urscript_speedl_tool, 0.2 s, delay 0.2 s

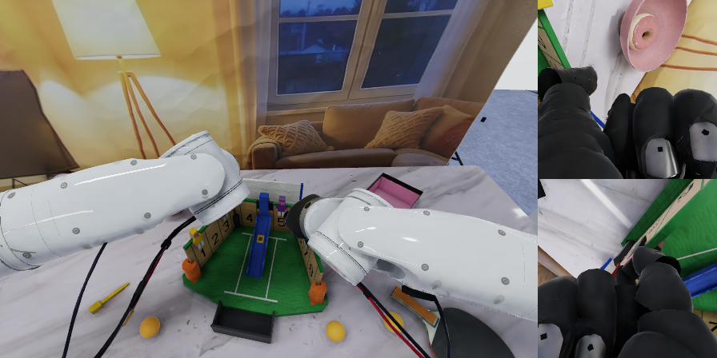R 84 469 312, 23 97 3, 9 1 -100, 12, tips -50 -119 188, -40 -138 195, -50 -116 104, -25 -109 113, -14 -106 107. L -141 399 382, -39 92 10, 4 -9 99, 30, tips -22 118 209, -9 146 209, -23 116 122, -2 109 119, 11 106 111. Camera 619, -1 69 72, 100 2 0

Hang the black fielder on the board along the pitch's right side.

speedl(in_tool([-0.001, 0.002, 0.004, -0.01, 0.01, 0.00]), a=5) # right
rq_move(186) # right
set_thumb([0.000, 0.000, 0.000]) # right
set_index([0.000, 0.000, 0.000]) # right
set_middle([0.000, 0.000, 0.000]) # right
set_ring([0.000, 0.000, 0.000]) # right
set_little([0.000, 0.000, 0.000]) # right
speedl(in_tool([0.000, 0.000, 0.000, 0.00, 0.00, 0.00]), a=5) # left
rq_move(168) # left
set_thumb([0.000, 0.000, 0.000]) # left
set_index([0.000, 0.000, 0.000]) # left
set_middle([0.000, 0.000, 0.000]) # left
set_ring([0.000, 0.000, 0.000]) # left
set_little([0.000, 0.000, 0.000]) # left
